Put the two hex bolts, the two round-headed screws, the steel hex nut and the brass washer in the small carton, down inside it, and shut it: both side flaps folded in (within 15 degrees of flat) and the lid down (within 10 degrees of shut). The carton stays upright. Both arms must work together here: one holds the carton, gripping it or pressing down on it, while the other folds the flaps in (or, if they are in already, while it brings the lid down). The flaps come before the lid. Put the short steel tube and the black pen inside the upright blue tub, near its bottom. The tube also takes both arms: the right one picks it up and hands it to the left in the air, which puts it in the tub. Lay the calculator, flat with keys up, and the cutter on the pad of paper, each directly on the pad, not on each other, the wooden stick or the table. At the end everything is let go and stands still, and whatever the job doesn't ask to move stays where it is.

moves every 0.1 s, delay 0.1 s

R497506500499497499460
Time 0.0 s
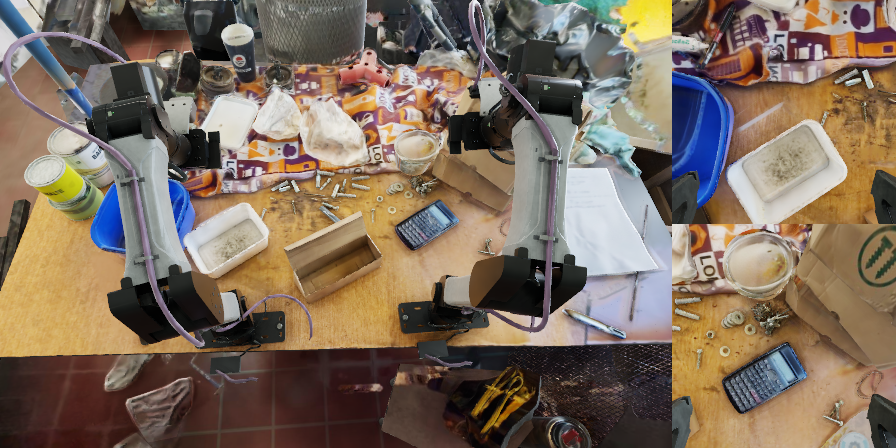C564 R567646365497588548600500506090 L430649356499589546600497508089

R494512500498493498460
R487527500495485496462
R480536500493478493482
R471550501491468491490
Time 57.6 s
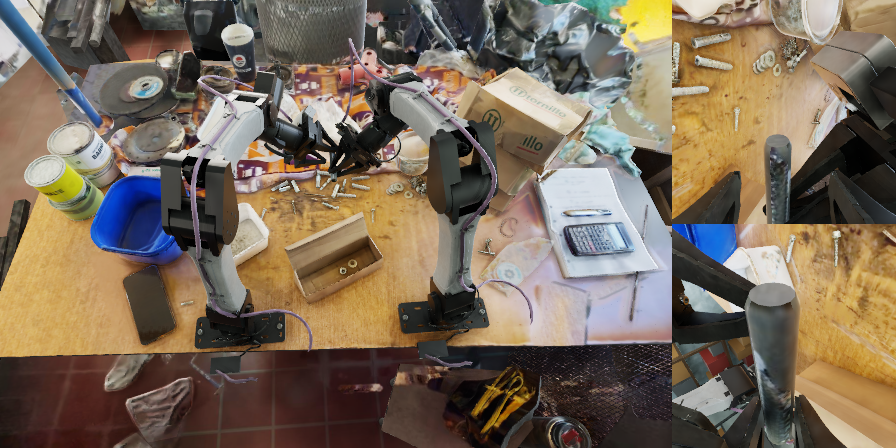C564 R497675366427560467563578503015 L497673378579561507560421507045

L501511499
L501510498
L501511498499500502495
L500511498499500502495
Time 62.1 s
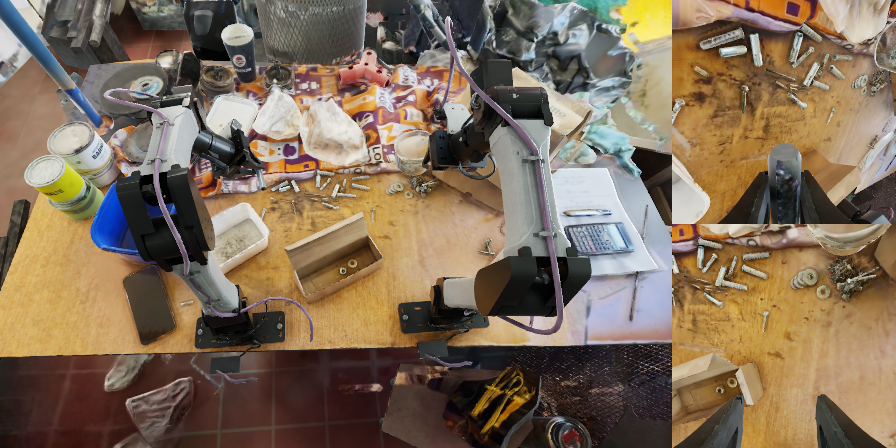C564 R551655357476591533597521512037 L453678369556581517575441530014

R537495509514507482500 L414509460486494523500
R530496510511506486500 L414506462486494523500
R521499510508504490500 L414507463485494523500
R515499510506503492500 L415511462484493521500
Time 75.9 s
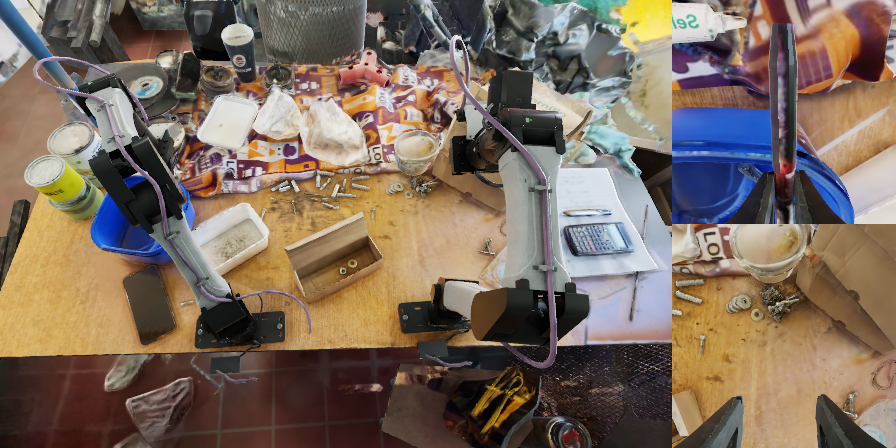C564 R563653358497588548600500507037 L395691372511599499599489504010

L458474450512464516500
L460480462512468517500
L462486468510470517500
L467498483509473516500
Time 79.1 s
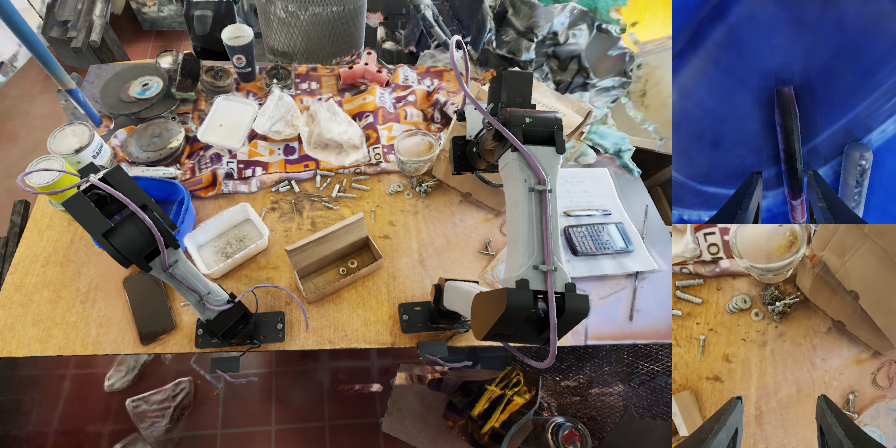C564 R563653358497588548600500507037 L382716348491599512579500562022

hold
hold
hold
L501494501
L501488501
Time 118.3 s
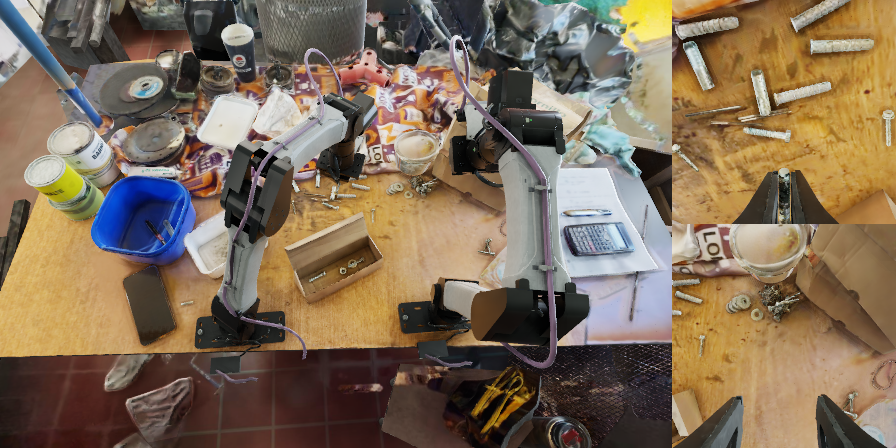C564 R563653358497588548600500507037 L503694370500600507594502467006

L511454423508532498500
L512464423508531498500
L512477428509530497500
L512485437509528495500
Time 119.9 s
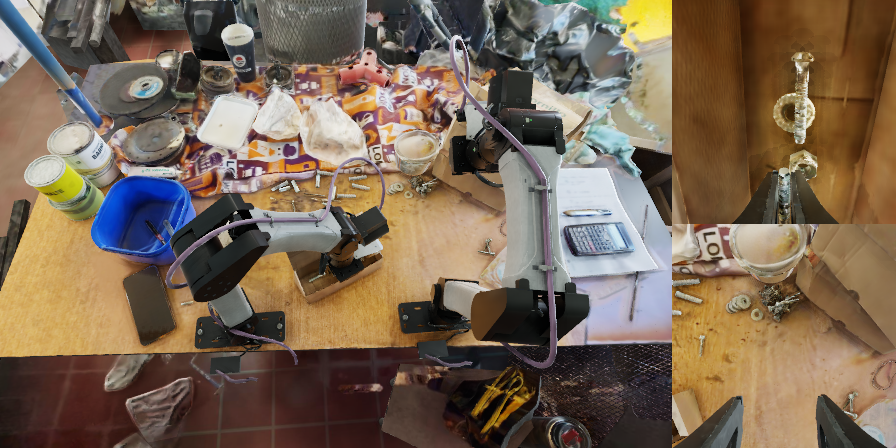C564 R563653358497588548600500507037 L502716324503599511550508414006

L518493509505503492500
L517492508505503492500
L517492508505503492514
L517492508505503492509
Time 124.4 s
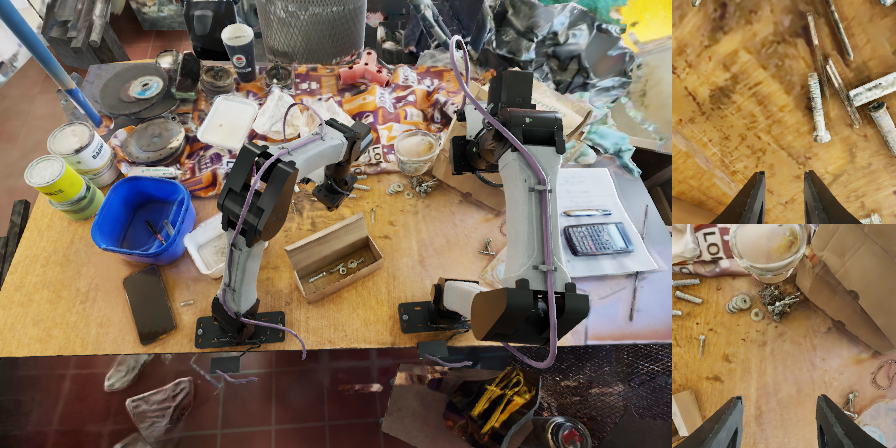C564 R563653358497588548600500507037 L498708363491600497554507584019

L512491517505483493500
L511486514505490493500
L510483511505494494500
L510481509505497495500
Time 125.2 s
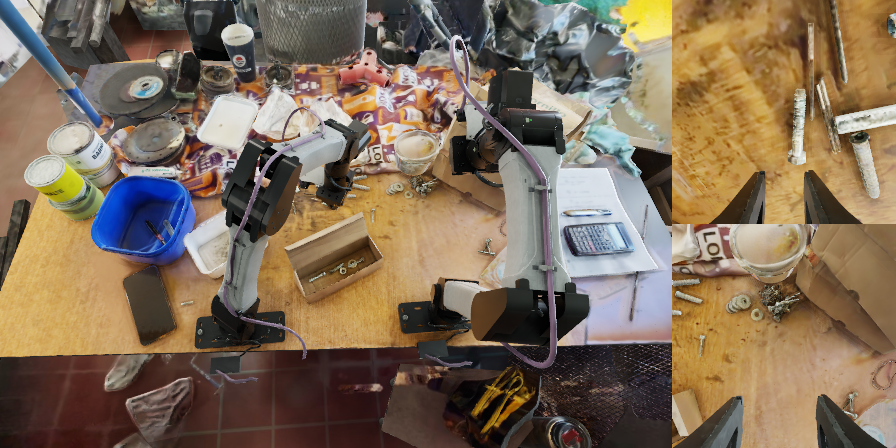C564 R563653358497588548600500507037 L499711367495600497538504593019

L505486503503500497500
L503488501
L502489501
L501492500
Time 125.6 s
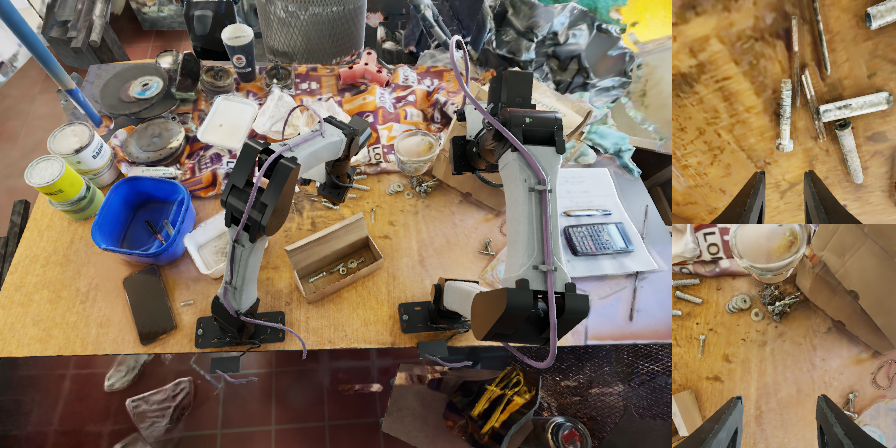C564 R563653358497588548600500507037 L500709369497600500537501593019

L500496500
hold
L499502498
L499502499
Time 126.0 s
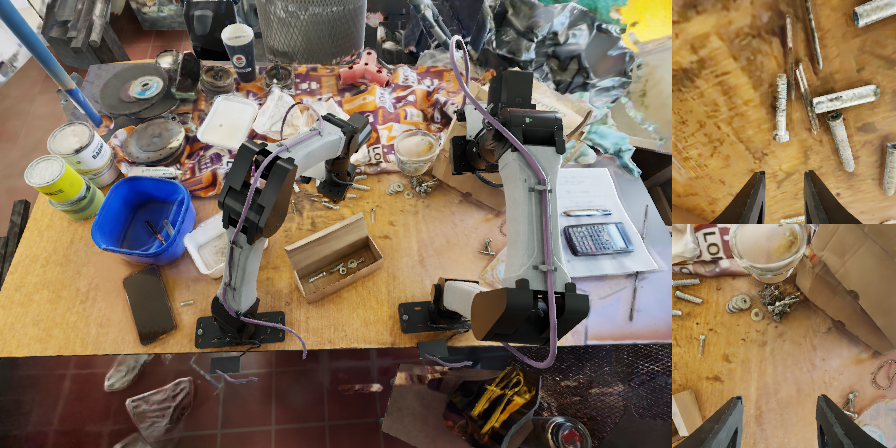C564 R563653358497588548600500507037 L500707369498600501537500593019

hold
L499502499
hold
L500502499
L500502499
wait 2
L501506498499501501505
L502510497499502501505
L502515497
L502520497
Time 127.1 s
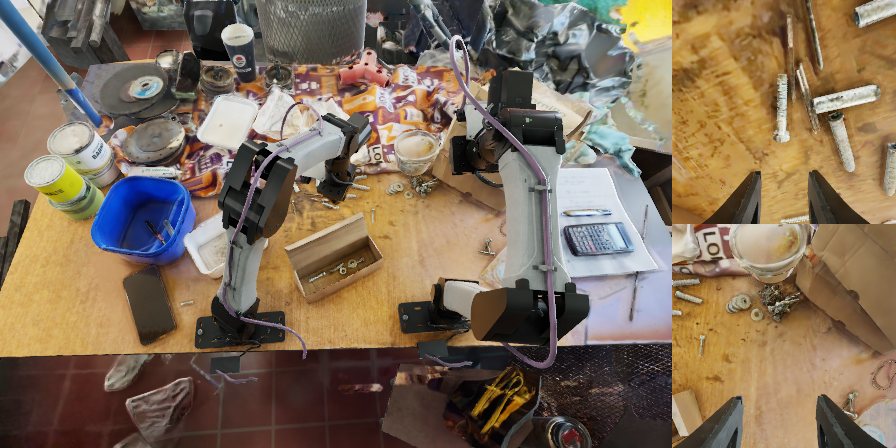C564 R563653358497588548600500507037 L500707369498600501537500593024

L503523498
L503525499
L503527500
L502529499
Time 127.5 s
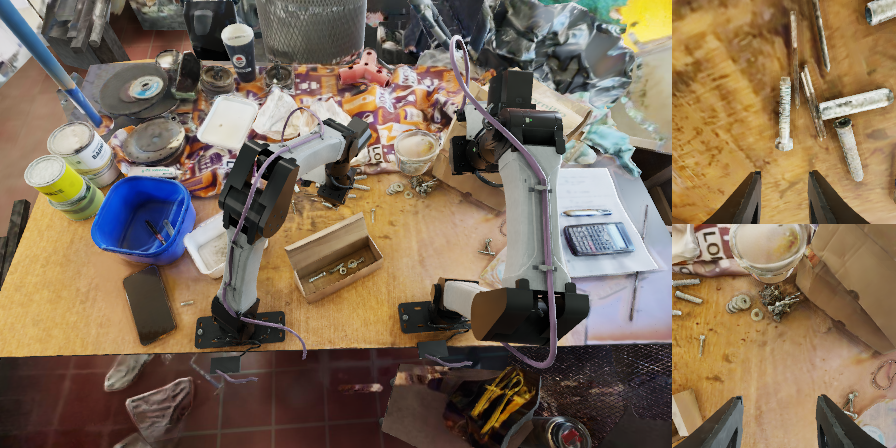C564 R563653358497588548600500507037 L501710368498600501538500593024

L502527499
L502525499
L503521500
L502518499
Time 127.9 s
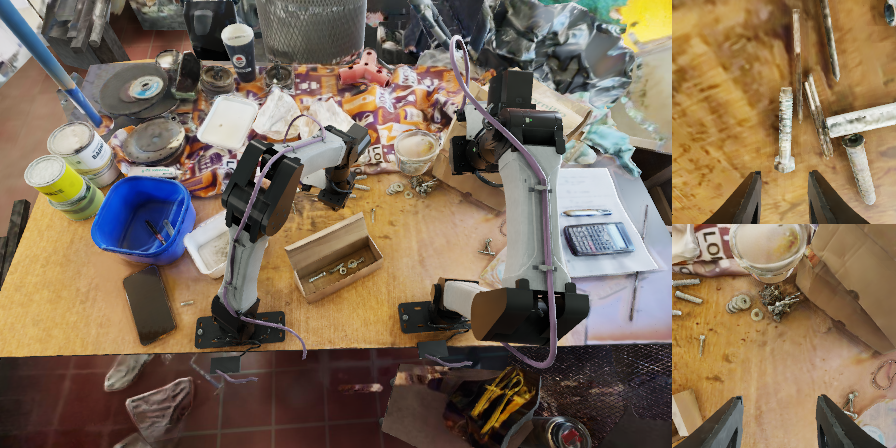C564 R563653358497588548600500507037 L501715368498600501538500593024

L502516498
L501514497
L501513497
L501513497
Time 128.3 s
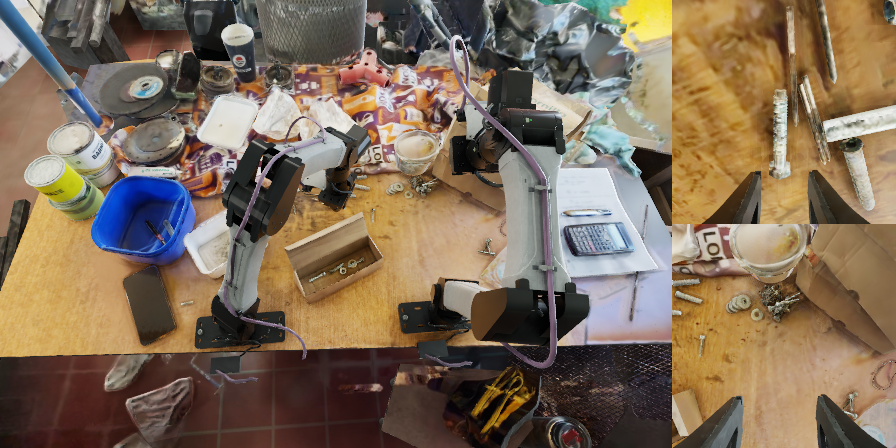C564 R563653358497588548600500507037 L501716369499600502538499593024

L501513497498501501495
L500512497498501501495
L500507498499501500491
L500502500500501500491
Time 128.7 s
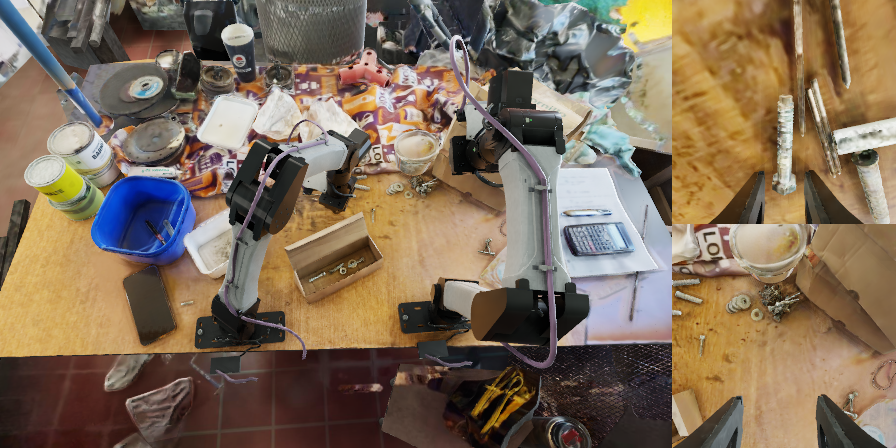C564 R563653358497588548600500507037 L501719368498600500538501592018

L500500500500501500492
L499500499500501500494
L499500499500500500494
L499500499500500500495
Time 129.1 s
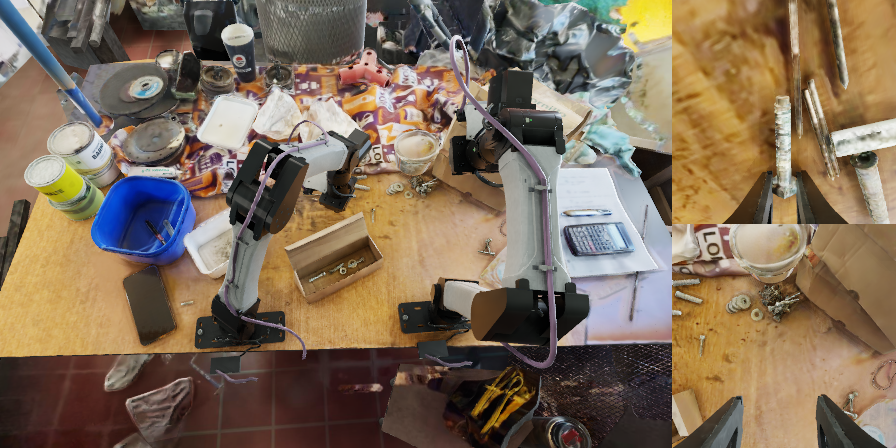C564 R563653358497588548600500507037 L501719368498600500539500592011

L499500499500500500495
L499500499500500500506
hold
hold
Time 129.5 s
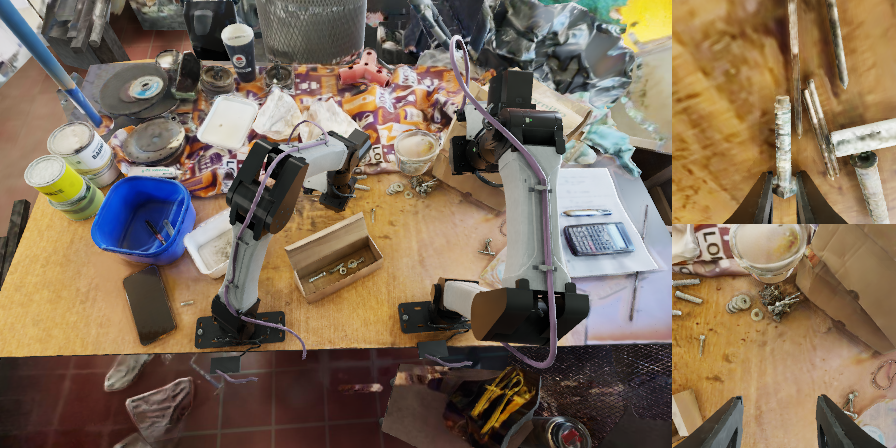C564 R563653358497588548600500507037 L501719368498600501539500592011

hold
L499495497
L498489495
L499481495499506501500
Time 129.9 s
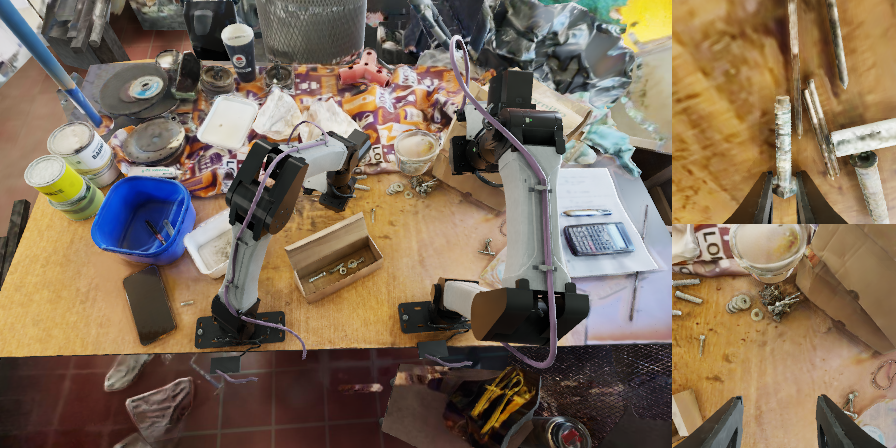C564 R563653358497588548600500507037 L501719368498600501539500592011

L499472496500512501500
L501454499501523501500
L503437503503531500500
L504424497505542499500
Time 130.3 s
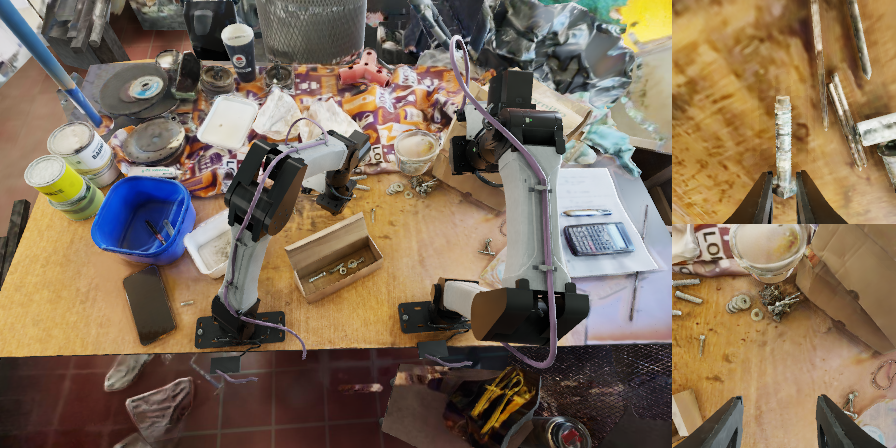C564 R563653358497588548600500507037 L500716365496600497550505586011

L500421485505549500500
L494424467504556503500
L491427459503559504500
L489437452504561505500
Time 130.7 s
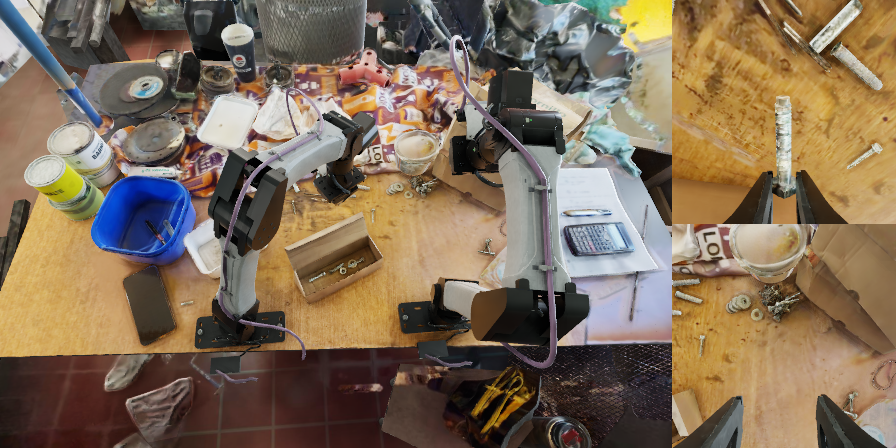C564 R563653358497588548600500507037 L501696359498600501584501554011

L486448446504561505500
L484467437503561506500
L484481433503560506500
L486494438504559505500
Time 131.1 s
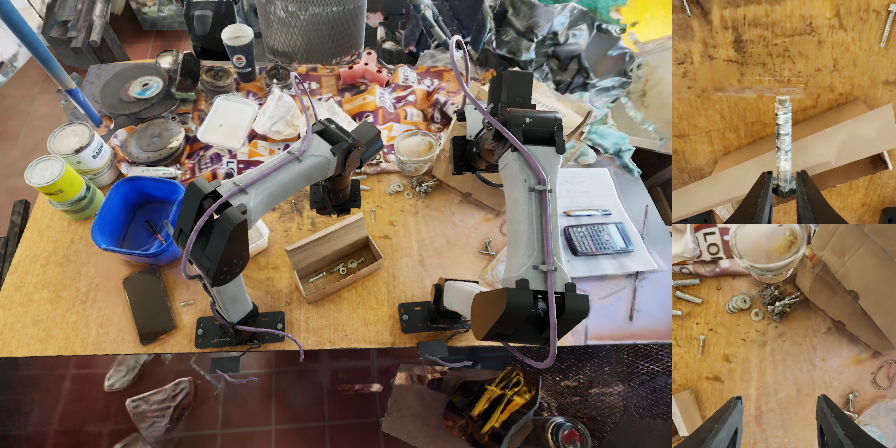C564 R563653358497588548600500507037 L498682339498600504600502496011

L489500446505557503500
L493512465506553501500
L498523479506549500500
L504532496506545498500
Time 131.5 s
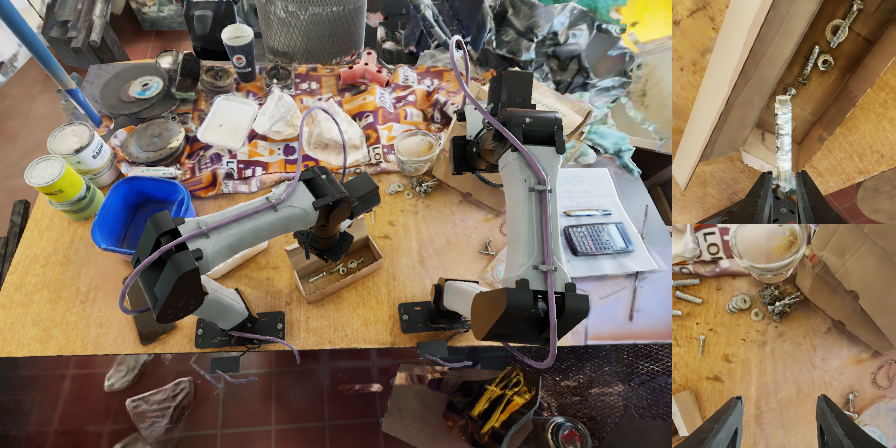C564 R563653358497588548600500507037 L491686318495600504581506442011

L509536506507543497500
L514535512507531494500
L516533514508520493500
L518530515508510492500
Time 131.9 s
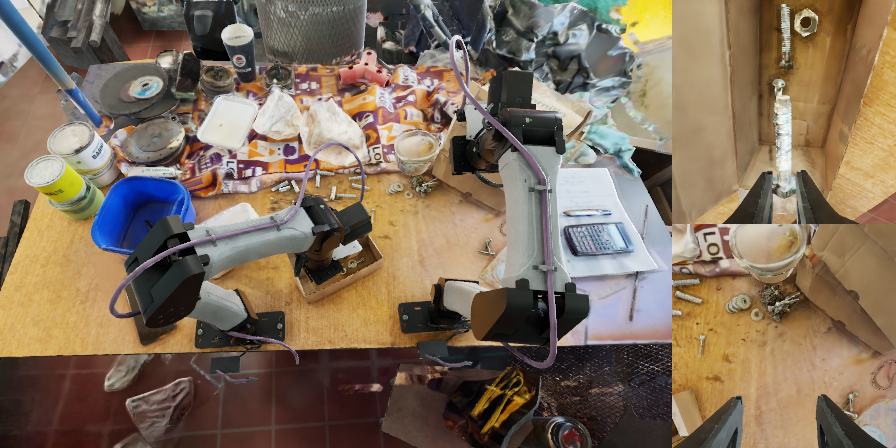C564 R563653358497588548600500507037 L488699315493600503556507417011

L518530514508505493500
L517524514507502493500
L517518515507501494500
L517511516507500494500
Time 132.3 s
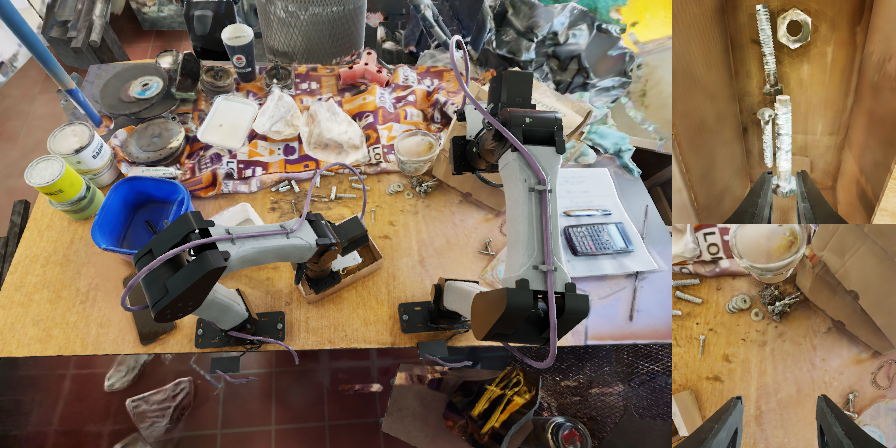C564 R563653358497588548600500507037 L488712315495600505548507413011

L516508515506500494500
L513503513505500495500
L511499512505500496500
L510496511505500496514
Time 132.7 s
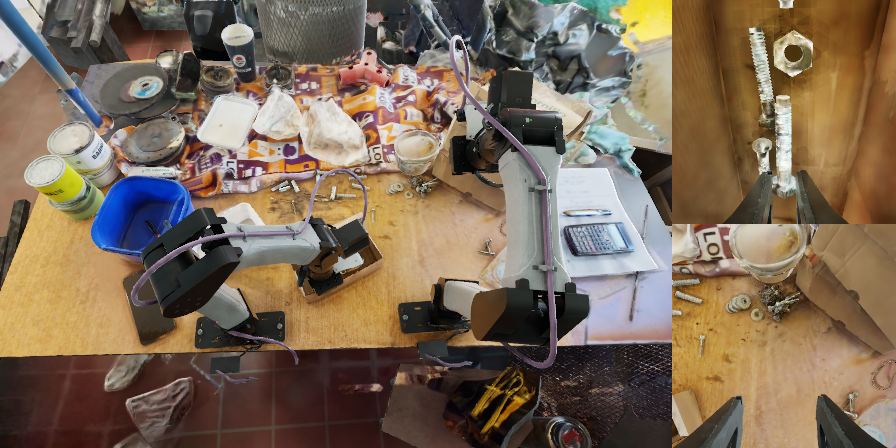C564 R563653358497588548600500507037 L489716316497600507548507413011

L509495510504500496507
L508495510504499497500
L508495509504499497500
L508495508504499497500
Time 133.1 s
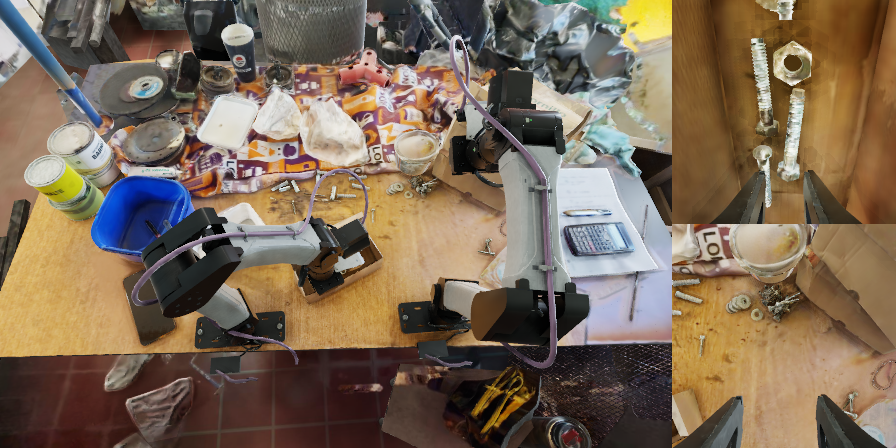C564 R563653358497588548600500507037 L490716316499600507547507412019

L507495507503499498500
L506495506502499498500
L505495504
L503497502
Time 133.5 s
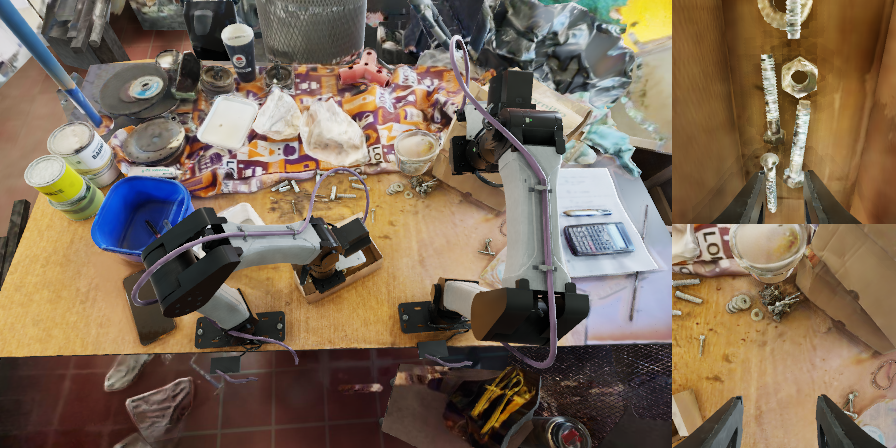C564 R563653358497588548600500507037 L492715318500600510548509412019

hold
hold
hold
R495503498500499500462 L500494500
R491507495499498499462 L500488499
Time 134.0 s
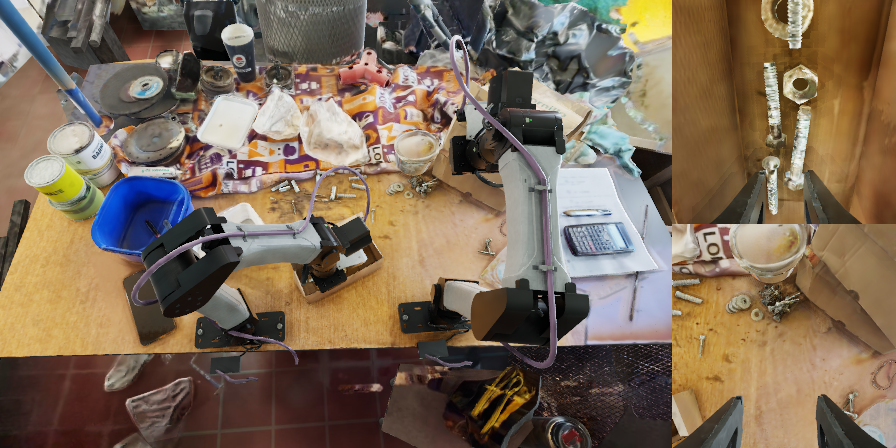C564 R563653358497588548600500507026 L492715318500599510548509413019

R482515489498496497484 L500475497
R474521485497494495500 L498466495
R465530480496493493500 L496461492
R461535478496493491500 L493462489498500503500
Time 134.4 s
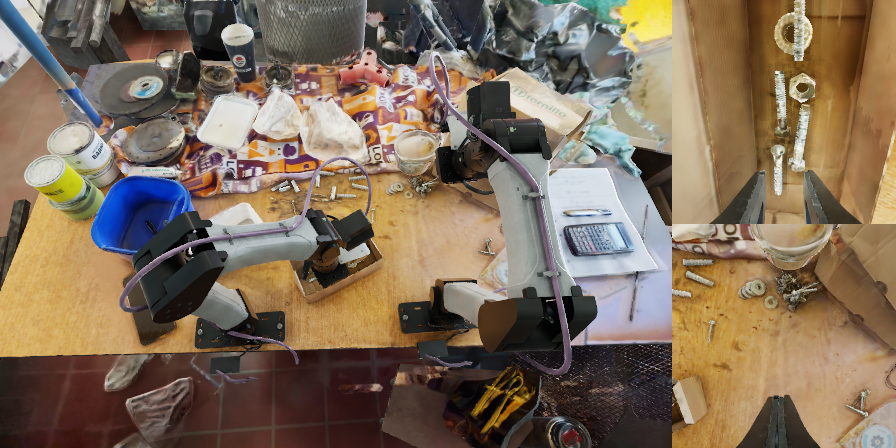C564 R555659354495590544599498515000 L494707319504599512549509413019

R457542475496492489500 L492474485498501500500
R456544475496493488500 L491484484499501496500
R461545478497494488500 L493494482502501487500
R467546482497496489500 L497501480503501479500
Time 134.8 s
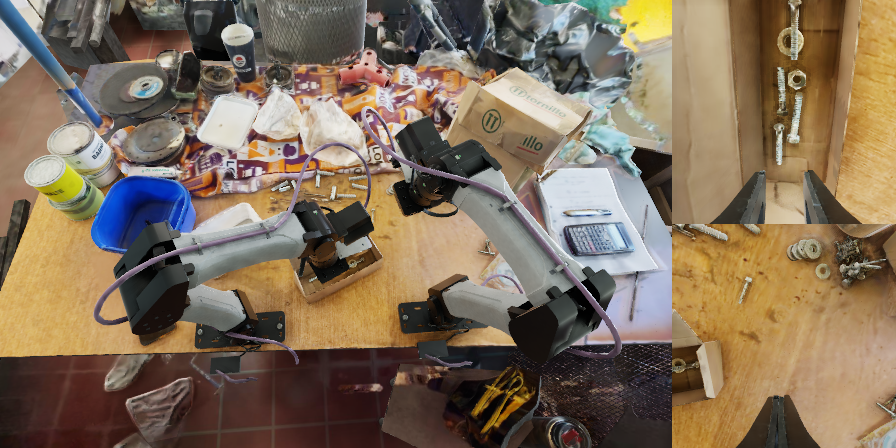C564 R538672344497594535593490535000 L494697318509598515550509414019

R478546487499497490500 L501506478504502474500
R484544490500498492500 L509505481505502471500
R491537494501498494500 L514504486504502473508
R493531497501498495500 L516503488503502476508
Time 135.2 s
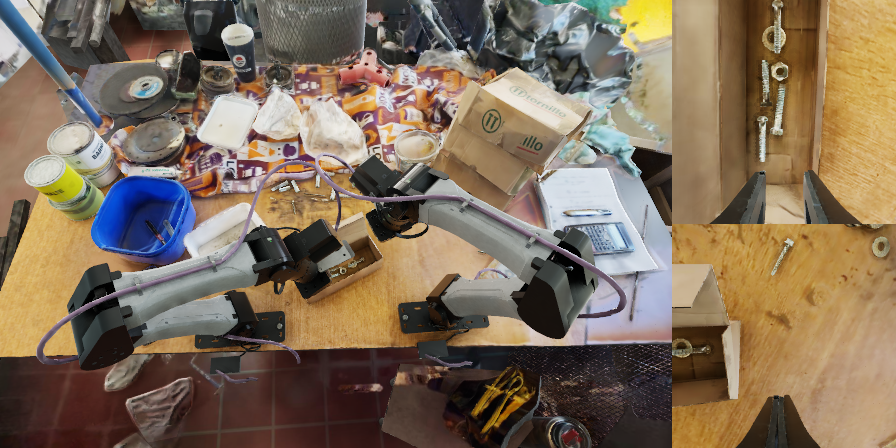C564 R530688338504596529588483544000 L491697312532592521551502414020

R496523500501499496500 L515502492502502482506
R498517500502499497500 L513502493501503486500
R500510501502499498500 L511502495500502491500
R502505501 L509503496499502494500
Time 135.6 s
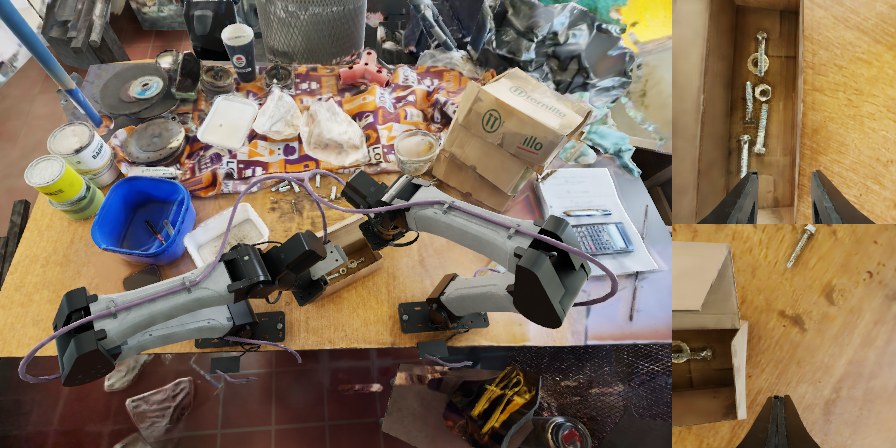C564 R528695337506596528587481546000 L493697310548584525550497414027

R503502501 L507504496498502496500
R503502501501500497500 L506505496498502497500
R504502500501500497500 L505505496498503498500
R504502500501500497500 L504504497
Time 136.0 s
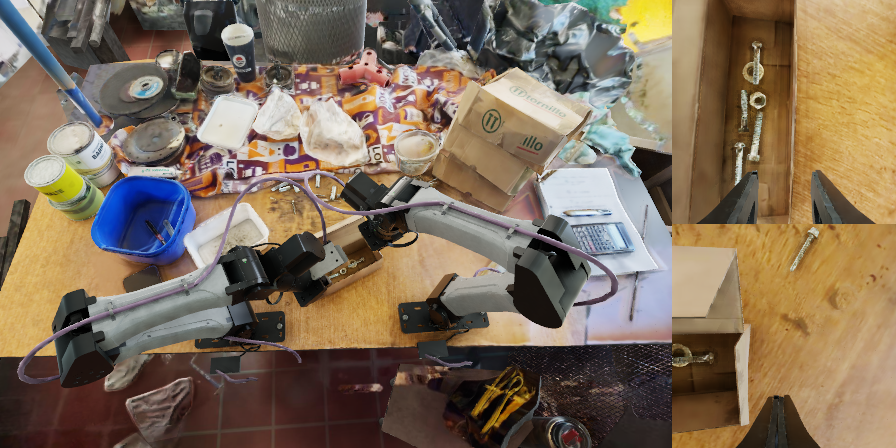C564 R527695337505596529587481546000 L494697310551583524550495414027

R504502500 L503501498
R504502499
R503502499
R502501499
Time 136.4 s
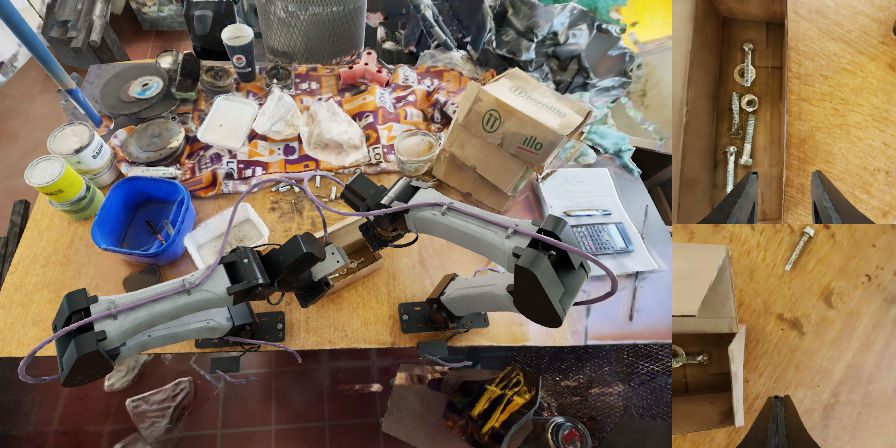C564 R528696337507595529586479547000 L495697309552582522549493413027

hold
hold
hold
R500505500500501500506 L499507500
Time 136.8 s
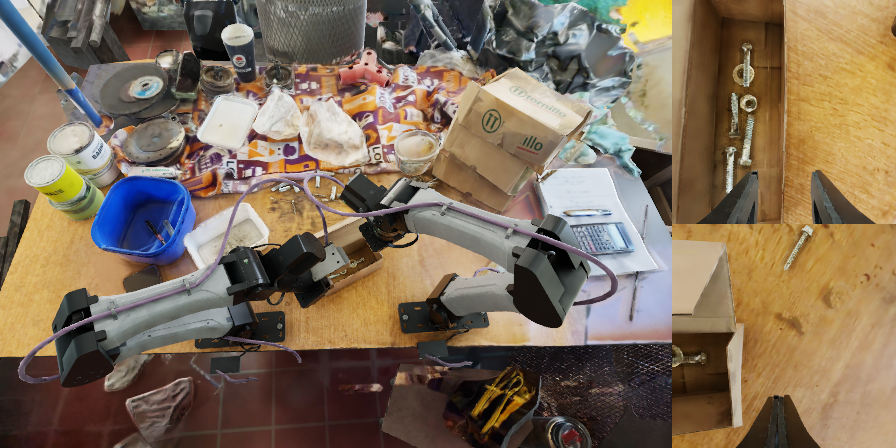C564 R528696337507595530586479546000 L495698309552582522548493413027

R499509500 L499513500
R499513500 L499521500
R498513501 L501523500
R496510502 L503518502
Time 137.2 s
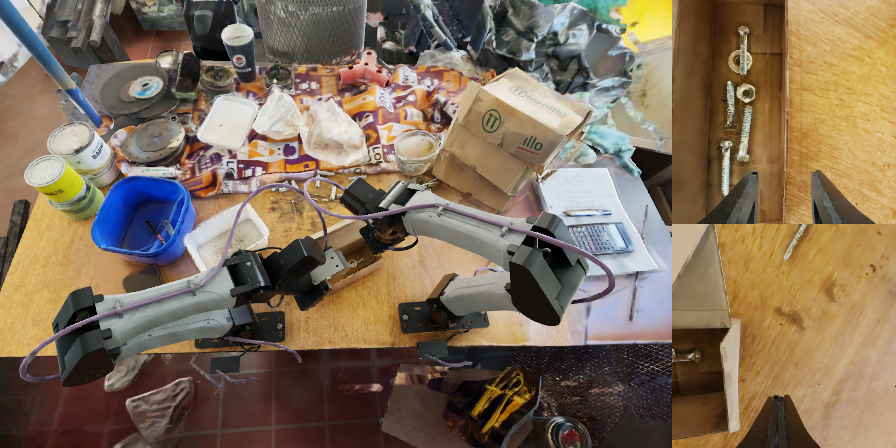C564 R529699336509595528586478546000 L494703308550584521548493413027

R495509502 L505512503502499497500
R495507502 L507503504502499497500
R496507501 L506499503502499497500
R496504502 L503498502
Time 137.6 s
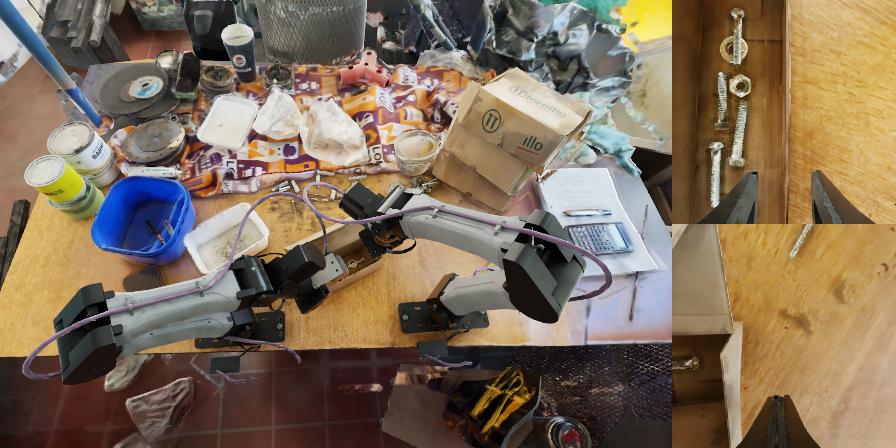C564 R529702336509595529586478546000 L494708308551583521548493412027

R497501502 L502498502
R497500502 L501498502501498499495
R498499502 L500499502501499500495
R498499501 L500499502501499500492
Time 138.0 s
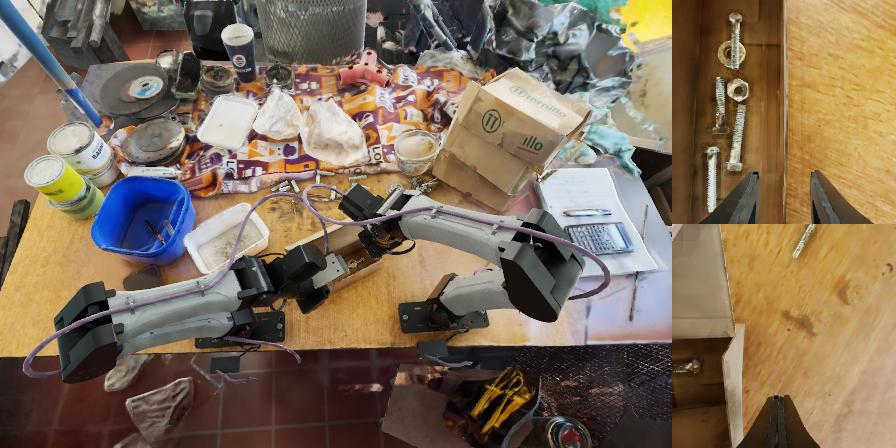C564 R528703336509595529586478546000 L495708308552583521547493412024

L500499501500499500492
L500499501500499500492
L500499501500499500492
L500499501501499500493
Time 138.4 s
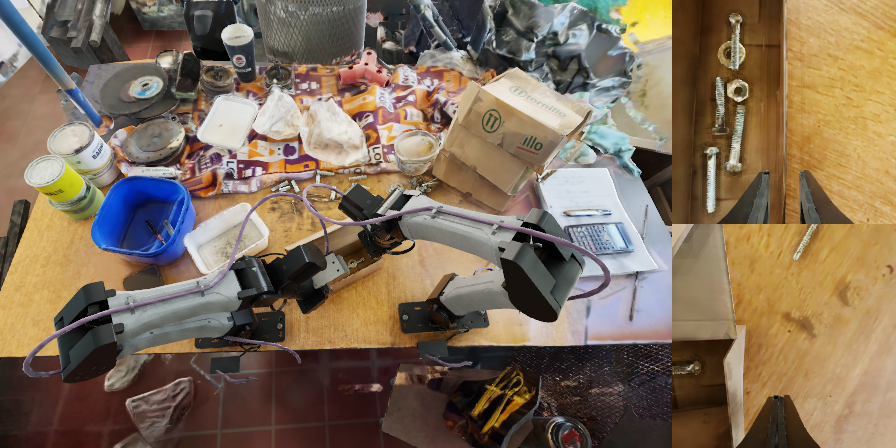C564 R528703336508595529586479546000 L495708308552583521548493412013

L500499501501500500495
L500499501500500500495
L500500501500500500495
hold
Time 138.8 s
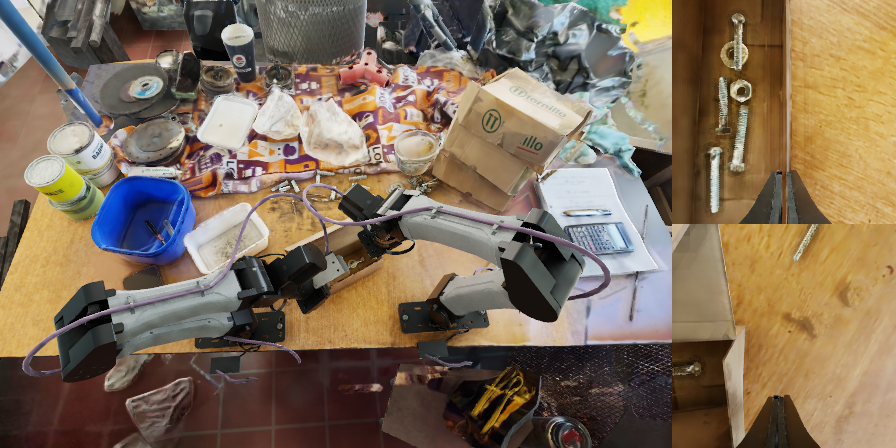C564 R528703336508595529586479546000 L495708308551583522548493413002

hold
hold
R495499498499500501500 L501499500500500500506
R490499495499500503500
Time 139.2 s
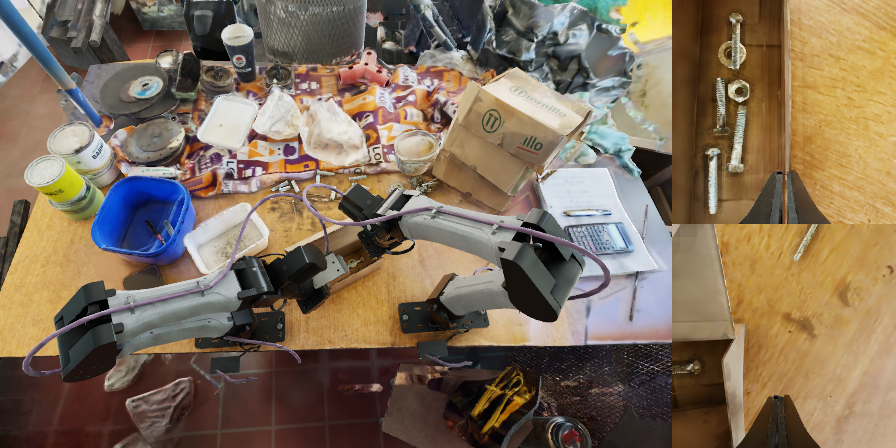C564 R528703336508595529586479546000 L495708308552583522548493413002

R485499492498500504500
R481499490497500505500
R481498491496501505500
R481497492496501506500
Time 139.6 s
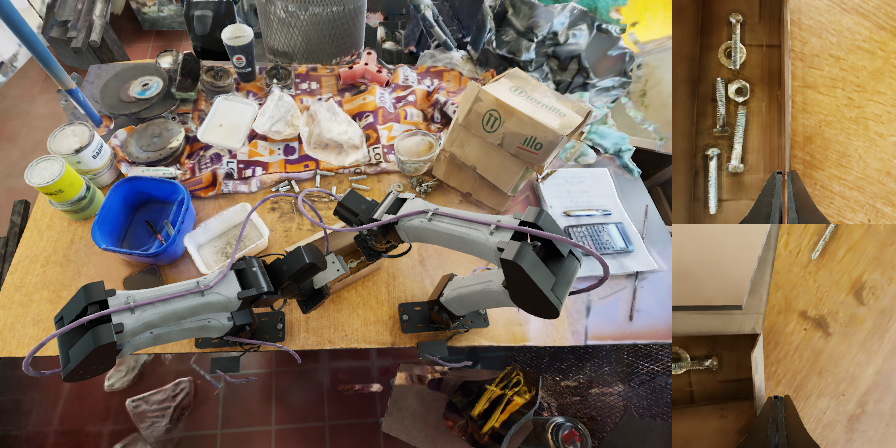C564 R525703334507596529586480547000 L495708308552583522548493413002

R486497495497501505500
R488497496497500505500
R491498497497500504500
R493498498498500503500
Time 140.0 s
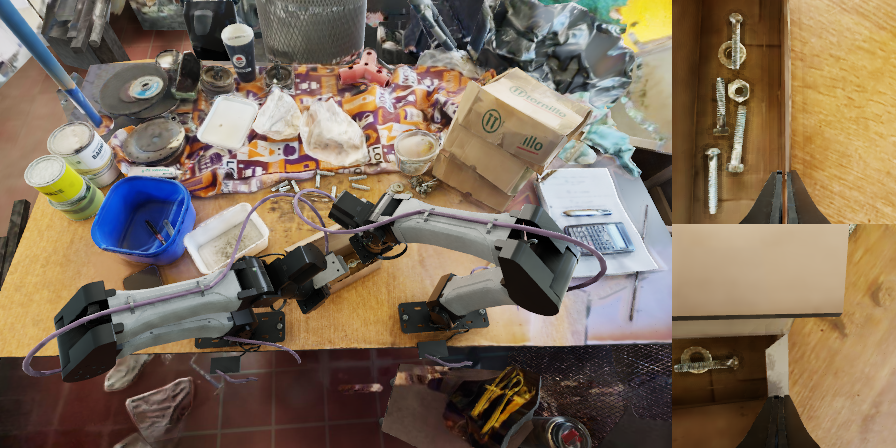C564 R522703333505596528587482547000 L495708308552583522548493413002

R496499500498500503500
R500500502498500503500
R500504502
R500508501
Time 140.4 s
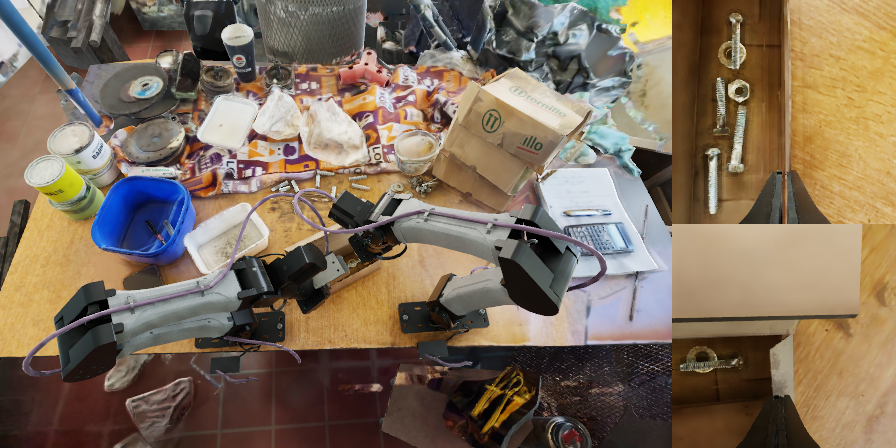C564 R522703333503596527587484546000 L495708308552583522548493413002

R501511500
R502513499
R502510499
R502508499
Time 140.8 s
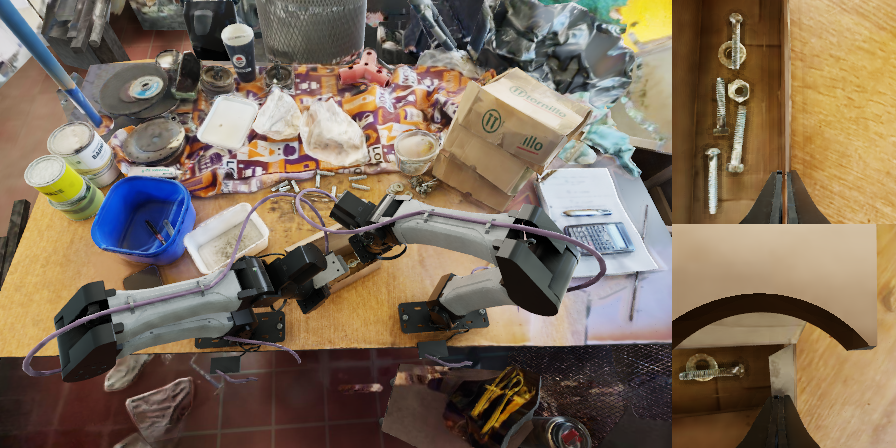C564 R521705334501596528587485546000 L495708308551583522548493413002

R502506498
R503506498
R503506498
R503506498
R503506498
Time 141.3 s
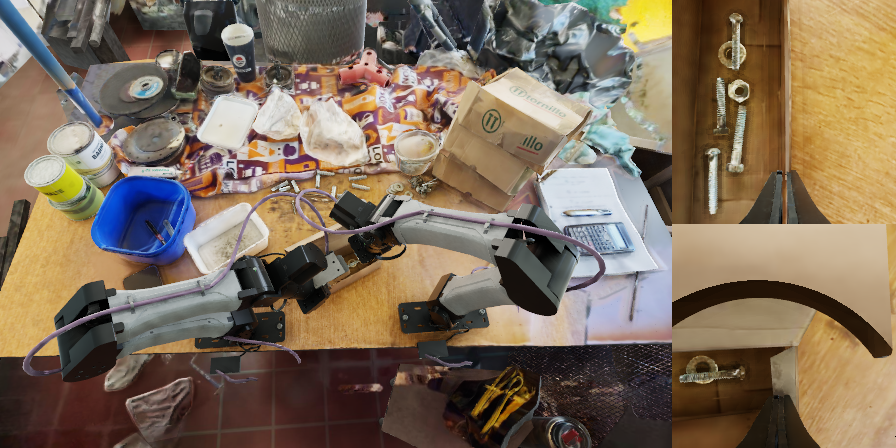C564 R521705334501596528587486547000 L495708308551583522549493413002

R503505498
R503505497
R503505497
R504505497
R504505497
R503505497
R504505497498500498490 L500500500501501500522
R504505497 L500500500501501500522
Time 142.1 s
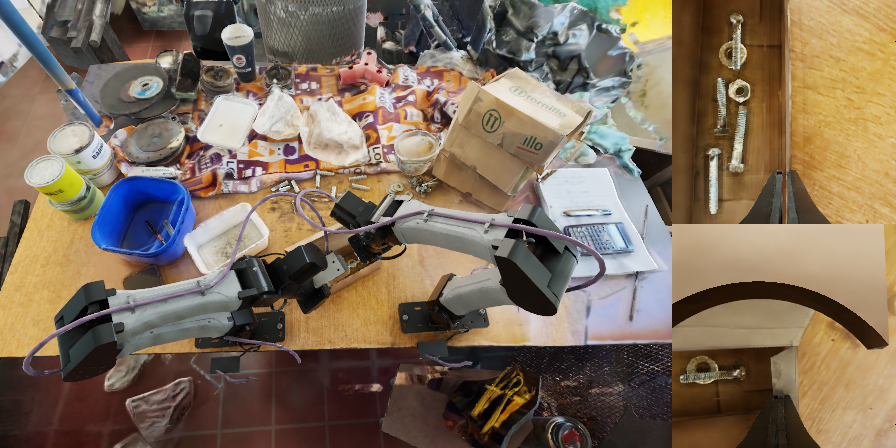C564 R521705334500596528587486547000 L495708308551583522549493413005

R504505497 L499501500500500500514
R504505497 L498503498
R504505497 L498503498
R504505497 L498503497
